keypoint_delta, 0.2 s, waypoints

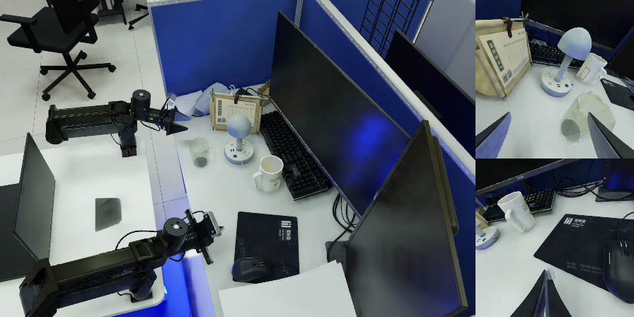R -55 965 518, 77 38 51, 43 28 -86, 0. L -195 955 958, 97 22 -8, 0 -37 -93, 89. Camera 1075, 0 77 64, 100 0 0

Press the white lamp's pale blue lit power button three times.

R509493528485500518487503520
